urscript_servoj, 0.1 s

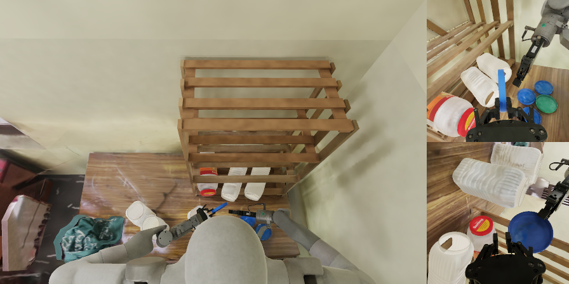R joints -4 52 -39 -100 -88 -34 -16, 280 -71 246, 21 86 -46, -14 50 86, 14. L joints -12 62 76 -114 -24 -14 7, 269 34 299, 50 -81 -31, -86 -49 -12, 12. Camera 43 40 1412, 49 -1 -87, -1 -100 1
servoj([-0.0742, 0.9151, -0.6796, -1.7425, -1.5430, -0.5909, -0.2745]) # right
rq_move(204) # right
servoj([-0.2050, 1.0830, 1.3248, -1.9838, -0.4193, -0.2413, 0.1298]) # left
rq_move(212) # left

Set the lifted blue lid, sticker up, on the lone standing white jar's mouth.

servoj([-0.0823, 0.9261, -0.6764, -1.7455, -1.5442, -0.5853, -0.2877]) # right
rq_move(199) # right
servoj([-0.1985, 1.1234, 1.3349, -1.9946, -0.2589, -0.2478, 0.1893]) # left
rq_move(255) # left
